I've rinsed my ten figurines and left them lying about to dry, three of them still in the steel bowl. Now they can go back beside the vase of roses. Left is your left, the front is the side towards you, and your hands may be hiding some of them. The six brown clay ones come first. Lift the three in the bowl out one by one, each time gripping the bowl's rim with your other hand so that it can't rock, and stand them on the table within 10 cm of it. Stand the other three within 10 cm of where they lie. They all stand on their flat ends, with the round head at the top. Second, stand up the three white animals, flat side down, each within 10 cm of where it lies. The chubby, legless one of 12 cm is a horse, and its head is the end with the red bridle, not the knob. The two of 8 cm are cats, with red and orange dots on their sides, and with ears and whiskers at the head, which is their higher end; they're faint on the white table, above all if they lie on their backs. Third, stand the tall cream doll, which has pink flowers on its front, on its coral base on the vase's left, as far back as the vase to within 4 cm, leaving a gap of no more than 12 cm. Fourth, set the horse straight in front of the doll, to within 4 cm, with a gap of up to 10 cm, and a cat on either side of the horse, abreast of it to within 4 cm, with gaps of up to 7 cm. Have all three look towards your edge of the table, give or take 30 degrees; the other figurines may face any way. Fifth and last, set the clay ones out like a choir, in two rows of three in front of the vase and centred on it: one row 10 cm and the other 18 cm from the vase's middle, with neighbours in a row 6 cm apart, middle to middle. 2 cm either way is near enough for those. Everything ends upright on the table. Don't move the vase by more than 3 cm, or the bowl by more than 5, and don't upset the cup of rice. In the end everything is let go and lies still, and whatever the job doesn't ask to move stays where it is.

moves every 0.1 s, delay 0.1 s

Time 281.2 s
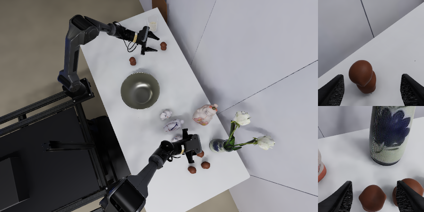C576 R548715253576564513516502401048 L497720396590542492479527406061

R491507501499498503500 L496502508484495495500
R492508502499498503500 L498500506488497496500
R492508502499498503500 L498499505489497496500
R492508502499498503500 L498498505489497496500
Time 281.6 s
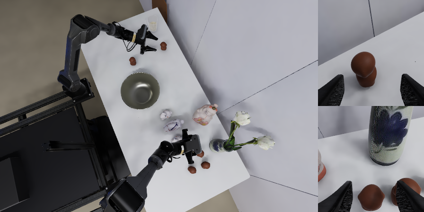C576 R547714252575564513516501401048 L495722398592539491484515402061

R493507502499498502500 L497500505488497496500
R495504502 L496500506487496496500
R498502501 L497499505490497496500
L499497503494498497500
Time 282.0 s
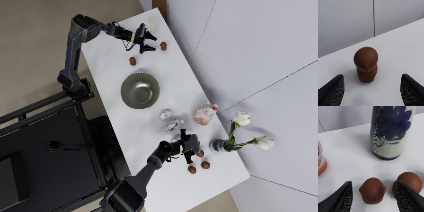C576 R545716253574566513517501401048 L494723399593536490488504401061

L501496502497499497500
L502495501498499497500
L502495501498499498500
L502496501498499498500
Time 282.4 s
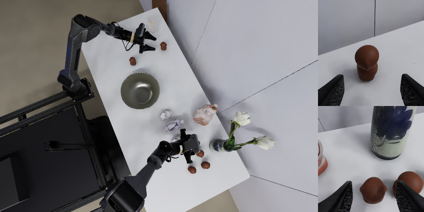C576 R545716253574566514517501402048 L493724400593535490488501401061

L502497501
L501497501
hold
hold
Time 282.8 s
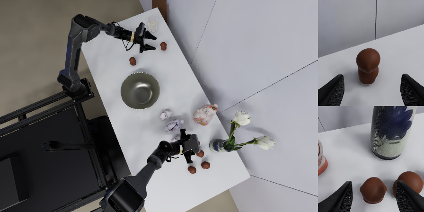C576 R545716253574566514517501402048 L494723400594533490489500401061

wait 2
L513502500499495500500
L525504501498490500500
L532507501499490501500
L533511499500493502500
